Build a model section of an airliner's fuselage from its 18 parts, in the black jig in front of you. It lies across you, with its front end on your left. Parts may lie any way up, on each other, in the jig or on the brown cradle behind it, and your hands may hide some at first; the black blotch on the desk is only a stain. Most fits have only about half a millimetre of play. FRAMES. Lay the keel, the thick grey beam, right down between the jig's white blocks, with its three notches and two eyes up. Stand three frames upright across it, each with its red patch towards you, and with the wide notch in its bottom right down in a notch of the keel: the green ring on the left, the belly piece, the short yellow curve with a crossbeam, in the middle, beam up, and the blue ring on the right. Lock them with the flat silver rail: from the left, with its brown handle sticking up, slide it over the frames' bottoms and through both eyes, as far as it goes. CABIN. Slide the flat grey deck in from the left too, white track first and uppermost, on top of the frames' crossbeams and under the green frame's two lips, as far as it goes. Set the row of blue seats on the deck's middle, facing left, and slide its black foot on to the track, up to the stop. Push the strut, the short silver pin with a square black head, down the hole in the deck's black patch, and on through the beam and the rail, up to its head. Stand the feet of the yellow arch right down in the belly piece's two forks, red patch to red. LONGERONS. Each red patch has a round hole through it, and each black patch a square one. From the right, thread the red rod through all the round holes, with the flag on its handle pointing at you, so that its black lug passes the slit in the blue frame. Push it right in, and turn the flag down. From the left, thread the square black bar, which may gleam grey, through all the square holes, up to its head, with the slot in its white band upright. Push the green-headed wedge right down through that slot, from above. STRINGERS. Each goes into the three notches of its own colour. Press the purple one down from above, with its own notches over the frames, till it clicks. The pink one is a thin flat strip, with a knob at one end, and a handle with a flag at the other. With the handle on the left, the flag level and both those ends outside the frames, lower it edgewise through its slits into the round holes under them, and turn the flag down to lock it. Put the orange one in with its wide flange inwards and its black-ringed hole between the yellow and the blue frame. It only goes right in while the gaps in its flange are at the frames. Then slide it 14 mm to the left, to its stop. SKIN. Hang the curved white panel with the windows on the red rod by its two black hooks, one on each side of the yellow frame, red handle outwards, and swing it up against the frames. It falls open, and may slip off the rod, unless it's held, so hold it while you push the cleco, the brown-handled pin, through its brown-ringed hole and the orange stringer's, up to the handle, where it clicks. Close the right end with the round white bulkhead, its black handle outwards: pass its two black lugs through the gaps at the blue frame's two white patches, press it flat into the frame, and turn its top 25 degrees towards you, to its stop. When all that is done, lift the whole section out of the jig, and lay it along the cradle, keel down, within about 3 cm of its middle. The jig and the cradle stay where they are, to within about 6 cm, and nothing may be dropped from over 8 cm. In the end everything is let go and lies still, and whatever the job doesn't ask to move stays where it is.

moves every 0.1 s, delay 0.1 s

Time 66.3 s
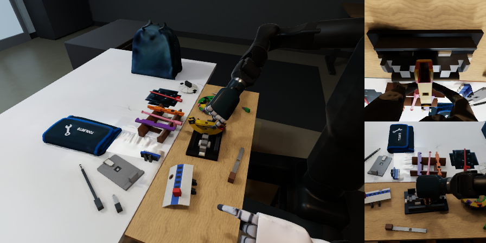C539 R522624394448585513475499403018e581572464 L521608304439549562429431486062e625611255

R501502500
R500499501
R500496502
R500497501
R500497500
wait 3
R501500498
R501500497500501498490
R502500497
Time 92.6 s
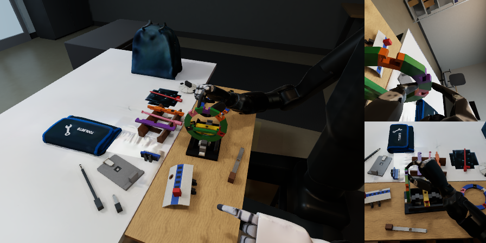C539 R510599380432520429462408510018e604621434 L521608304439549562429431486064e625611255

R500506499e494492514
R499506501
R498501502
R499498502
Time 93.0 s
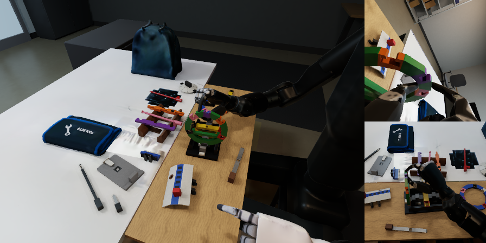C539 R510601379433520429463408509018e603620436 L521608304439549562429431486064e625611255

R499498501
R499498501
R499498501
R499498501
hold
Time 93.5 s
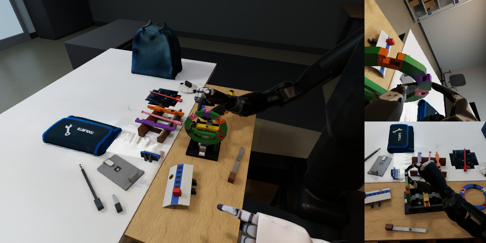C539 R510601379433520429463408510018e603620436 L521608304439549562429431486064e625611255

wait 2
R500502500
R501505500
R501505500
R501505500e496494509
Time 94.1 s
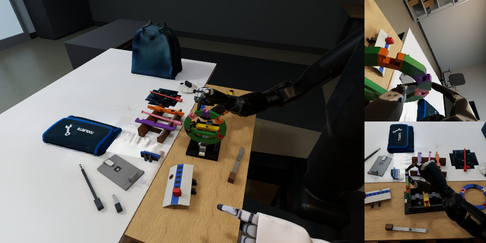C539 R510601380432519429463408510018e602620437 L521608304439549562429431486064e625611255

R501505499500498500490e495492511
R500505500
R500503501
R501502500
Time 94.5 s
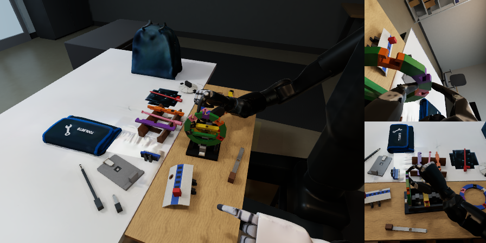C539 R510603380433520429463408510018e601618439 L521608304439549562429431486064e625611255

R501504499e496495506
R501504499e495494507
R500505499
R500504499
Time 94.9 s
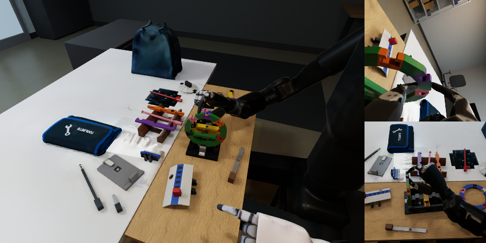C539 R510604380433519428463408510018e600617441 L521608304439549562429431486064e625611255

R500505499
R501504499e496495505
R501504499e495494506
R501504497
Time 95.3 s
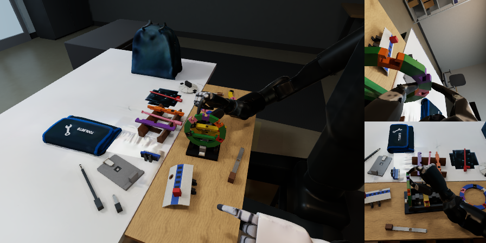C539 R510606380433519428463408510018e600616441 L521608304439549562429431486064e625611255

R500504498
R501504499
R501504498
R501505498e496495503
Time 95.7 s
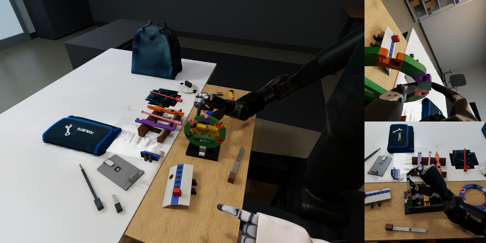C539 R510606380433519429463408510018e599615442 L521608304439549562429431486064e625611255

R501506499e495495504
R501505497
R500505498
R501505498
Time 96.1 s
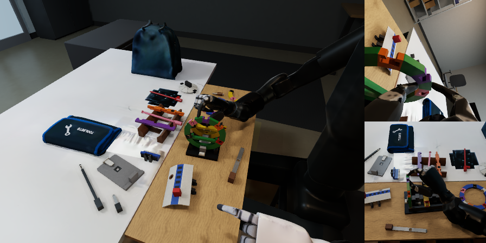C539 R510608380433519429463408510018e598614443 L521608304439549562429431486064e625611255

R501504499
R501505499e496496502
R500505499e496496502
R501504497
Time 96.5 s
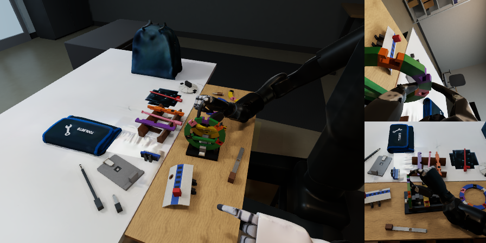C539 R510608381433518428464407511018e597614443 L521608304439549562429431486064e625611255

R501504497
R501504498
R501504498
R500503498
R500500500500500500490
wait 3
R500500499500500500531
R500500500500500500531
R500500500500500500521
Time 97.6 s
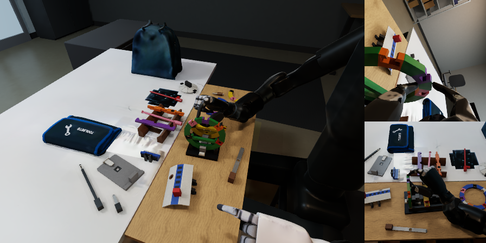C539 R510609380433518428464407510037e597613444 L521608304439549562429431486064e625611255

R500499500500500500505
hold
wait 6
R509498509
R518495519
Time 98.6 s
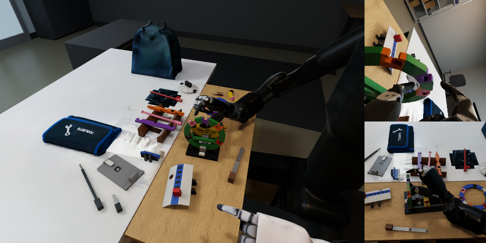C539 R511608380433518428464407510039e599613446 L521608304439549562429431486064e625611255

R522499528504501499491
R521504533509502498491
R516508529514502498500
R511511525518502498500
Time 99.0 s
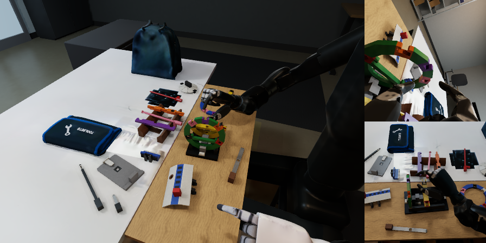C539 R518608390432527431463407501035e605610456 L521608304439549562429431486064e625611255

R509511522520502498500
R509510521520501499500
R507508520520501499500
R507509520520501499500
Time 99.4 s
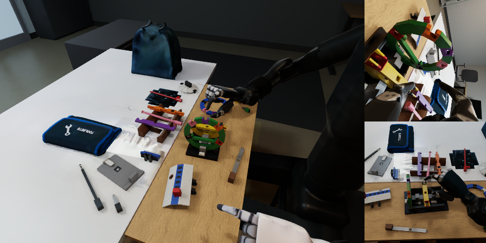C539 R521613397432544441459411480035e608605465 L521608304439549562429431486064e625611255

R507507520520501499500
R507507520520501499500
R507507520520501499500
R507508519520501499500
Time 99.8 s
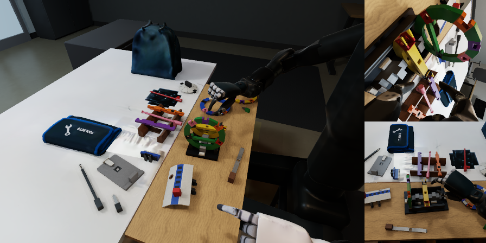C539 R524618404433562459456422455035e611597473 L521608304439549562429431486064e625611255

R507508519520501499500
R507507519519501499500
R506507519519501499500e507490509
R506507519520501499500e507493507
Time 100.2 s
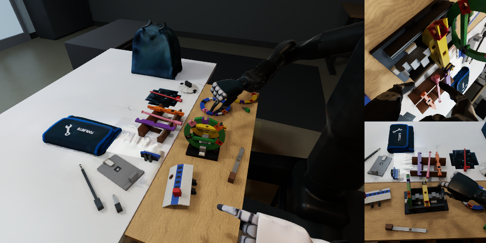C539 R526622411434571476454436438035e612592477 L521608304439549562429431486064e625611255

R507507518518501498500
R509510517518501498500
R508510517519501498500
R506507517519501499500e503496503
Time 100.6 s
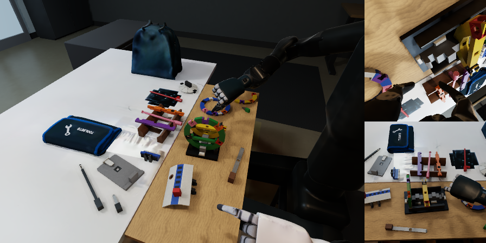C539 R529627418436576497451456424035e613589480 L521608304439549562429431486064e625611255

R506507517519501499500e503499502
R507508516518501498500
R509512515519500497500
R509511514519500498500
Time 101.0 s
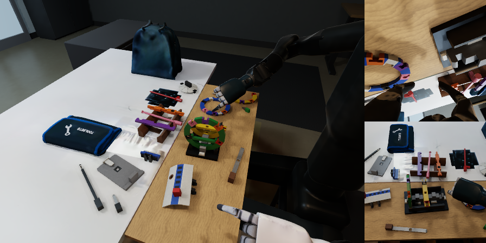C539 R531630425437575520448479417035e613587481 L521608304439549562429431486064e625611255

R503509513515500499500e499502498
R500510510511499498500e500506497
R498509509508500499500
R498511506504500499500
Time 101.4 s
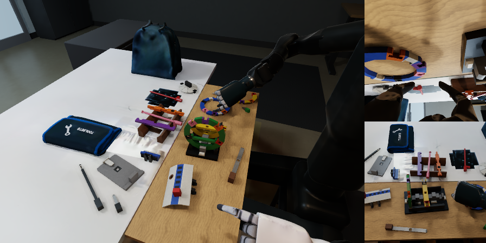C539 R532634432438570536448498415035e613586481 L521608304439549562429431486064e625611255

R497509503
R496509502
R496508501
R497508501
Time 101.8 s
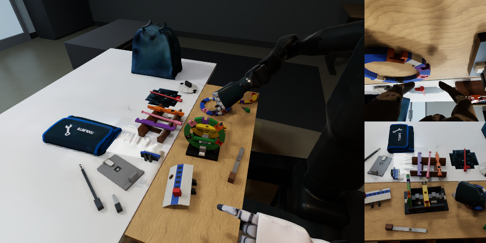C539 R531636433439570537447499415035e613587480 L521608304439549562429431486064e625611255

R497508502
R499507501
R500505500
R501503498
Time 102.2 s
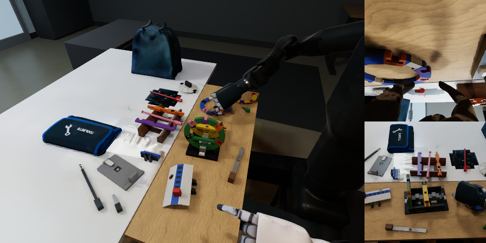C539 R529637434439570537447499415035e612588480 L521608304439549562429431486064e625611255

R501502498
R501502498
R501502498
R501502499
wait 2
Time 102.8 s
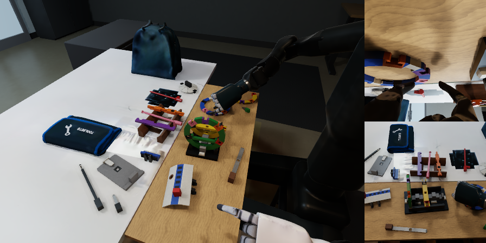C539 R530638434439570537448499415035e612588480 L521608304439549562429431486064e625611255

hold
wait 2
R498500501
R497501502
R496502502
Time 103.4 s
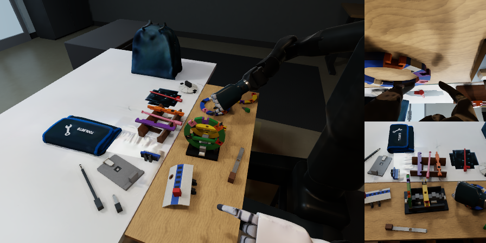C539 R529638434439570537448500415035e612588480 L521608304439549562429431486064e625611255

R496502502
R496502502
R496502503
R496502503
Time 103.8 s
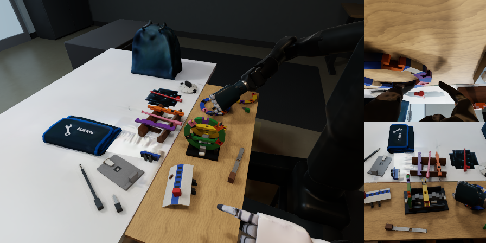C539 R528640435439570537448500415035e612588479 L521608304439549562429431486064e625611255

R496502502
R496502502
R496503502
R497505501
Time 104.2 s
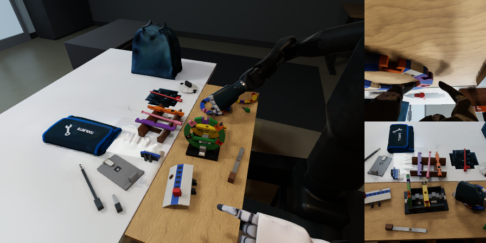C539 R527641436439570537448500415035e611589479 L521608304439549562429431486064e625611255

R499506500
R500503499
hold
hold
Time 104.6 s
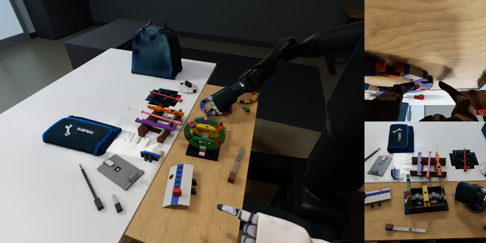C539 R527642436439570537448500414035e611589478 L521608304439549562429431486064e625611255

hold
R500500500500500500468
R500500500500500500468
R500500500500500500487
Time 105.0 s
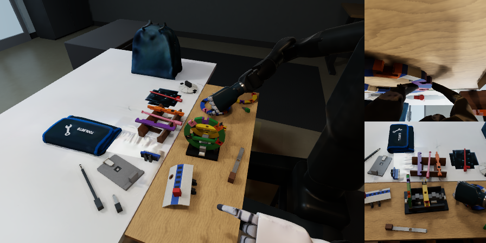C539 R527642436439570537448500414018e611589479 L521608304439549562429431486064e625611255

R500500500500500500487
R500500500500500500487
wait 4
R500487500
R499473500
R498463497495500502490
R493457499492501504490
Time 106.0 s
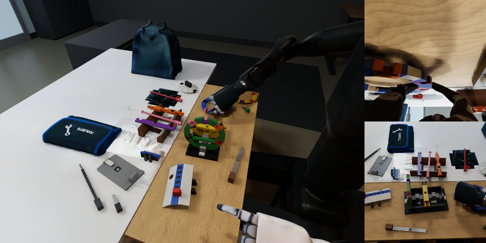C539 R527637434440572534449497414018e611587480 L521608304439549562429431486064e625611255

R494466496487501505490
R494473493483501506490
R495479493481502505490
R497483494481502504490
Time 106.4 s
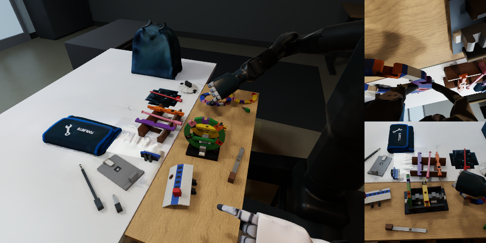C539 R525625430436574518449476418018e613586481 L521608304439549562429431486064e625611255

R496483494481502504490
R496484494481503504490
R496484494481503505490e510517495
R496484492481502505490e509519493
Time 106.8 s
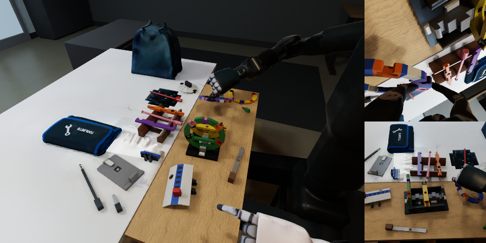C539 R524619428432573503449455426018e616588481 L521608304439549562429431486064e625611255

R497485491480502504490
R497486489480501503490
R497485490480501504490
R496484490481501504490
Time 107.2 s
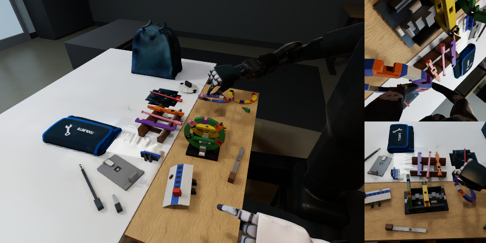C539 R522611424427566483452432445018e619595478 L521608304439549562429431486064e625611255

R496485489481502504490
R496484489480502504490
R496484489480501504490
R496485490480501504490
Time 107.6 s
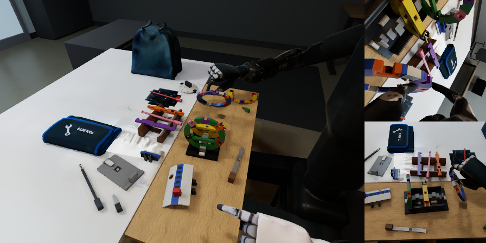C539 R521606420424557469455419463018e619601474 L521608304439549562429431486064e625611255

R496484489480502504490e501524479
R496484488480501504490e500525476
R497484487479501505490
R497485488479501504490
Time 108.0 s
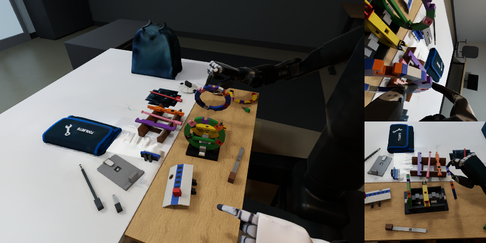C539 R519598415420540456460409489018e619609466 L521608304439549562429431486065e625611255

R497490489482501503490
R497493490484501504490
R498501494490500502490
R499507497496500500490
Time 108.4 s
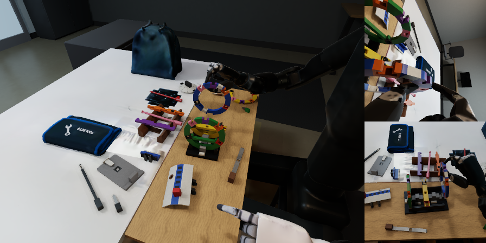C539 R518596411418527450464407508018e618615459 L521608304439549562429431486065e625611255

R500508500
R500507500
R500507500
R500508500
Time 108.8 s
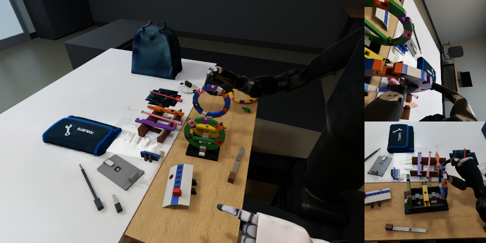C539 R518598412418527450463407509018e618616458 L521608304439549562429431486065e625611255

R500505500
hold
hold
hold
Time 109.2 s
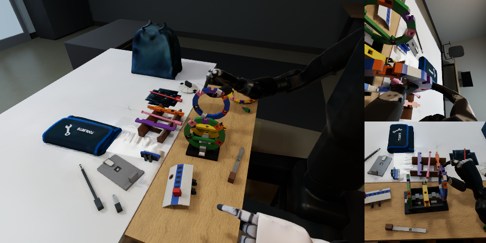C539 R518600412418527450463407509018e619617457 L521608304439549562429431486065e625611255

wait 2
R501501500
R501503499
R501505499
R500505500
R501504500
R501503500499500500490
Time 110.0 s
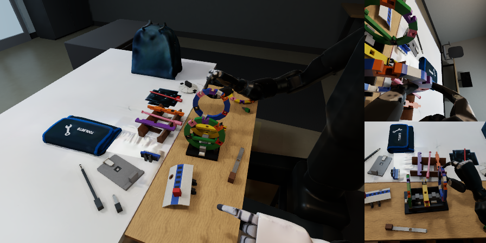C539 R518601412418527450464407510018e619617457 L521608304439549562429431486065e625611255

R501503499
R501504500
R501504500
R500504500
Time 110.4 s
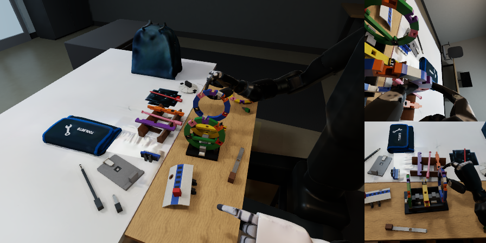C539 R518602412418526450464407510018e619618456 L521608304439549562429431486065e625611255

R500505500
R500505500
R500505500
R500504500
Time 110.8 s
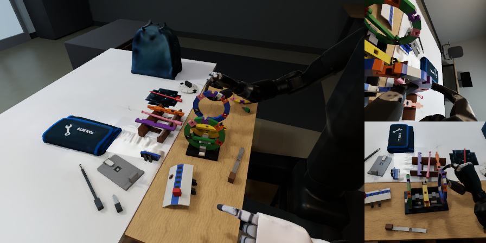C539 R518604412418526450464407510018e620618456 L521608304439549562429431486065e625611255

R500504500
R500504500
R500504500
R500504499
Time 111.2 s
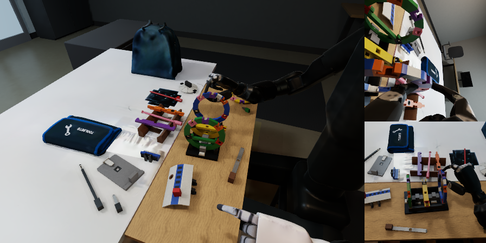C539 R518605412418527450464407510018e620618456 L521608304439549562429431486065e625611255

R500504499
R500505500
R500505500
R500506500
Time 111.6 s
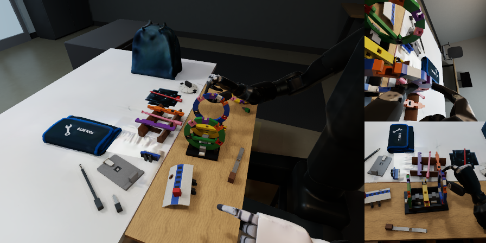C539 R518606412418526449465407511018e620618455 L521608304439549562429431486065e625611255

R500507500
R500500500500500500490
hold
hold
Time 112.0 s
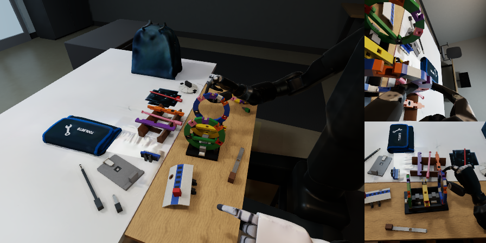C539 R519606412417525449465407511018e620618455 L521608304439549562429431486065e625611255

hold
R499500501
R498499501
R499499501501500498490
hold
R500501500
R501503499
R501504499
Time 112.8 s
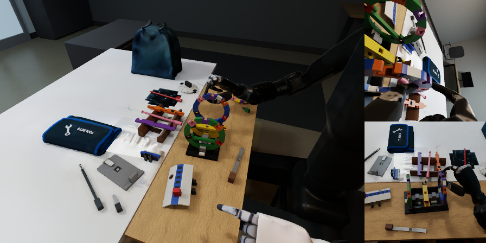C539 R518607412418527450463408510018e620618455 L521608304439549562429431486065e625611255

R501504500
R500503500
R500504501
R500504500
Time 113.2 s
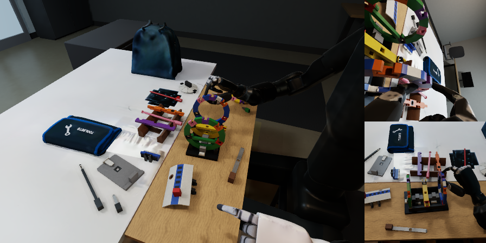C539 R518608412418527450463408510018e620618455 L521608304439549562429431486065e625611255

R501503500
R501504500
R501505500e499497504
R500505500e499497504
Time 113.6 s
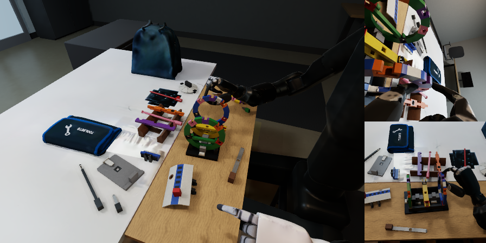C539 R519608412417525450465407511018e620618455 L521608304439549562429431486065e625611255

R500504499
R500505499
R500505499
R500505499
R500504500
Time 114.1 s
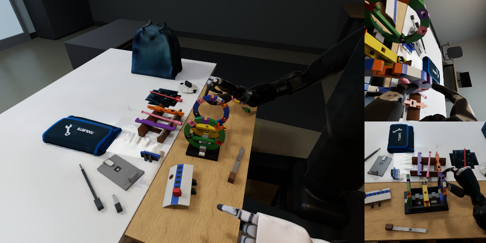C539 R519608412417525450465407511018e620618456 L521608304439549562429431486065e625611255

R500504500
R500503500
R500503500500499499531
R500503500500499499531
R500502500500500499521
R500495501499500501505
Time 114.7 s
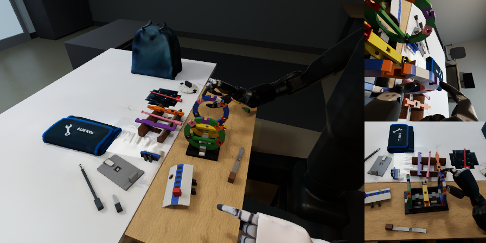C539 R518611411419528449463408509039e619618456 L521608304439549562429431486065e625611255

R500495501
R500497501
R500497500
R500498500
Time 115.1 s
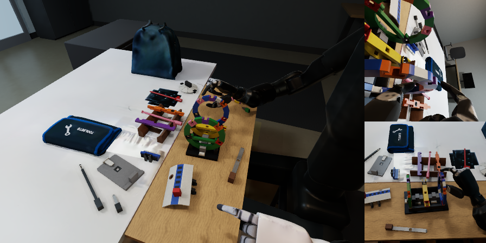C539 R518610411419527449463408510039e619618456 L521608304439549562429431486065e625611255

hold
hold
hold
R510497507 L502504506500502496465
R521494513 L503508512499505493465
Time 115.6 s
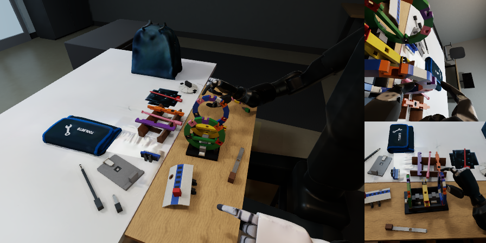C539 R519609411419526448464407510039e621617457 L521609304440550562428432486049e624611254

R528495522500502498500 L504510517498508491485
R530497526499503496500 L504510519498510490500
R526498523499503496500 L503507516498508492500e490502499
R525499524498503494500 L503507516498508492500e490505502
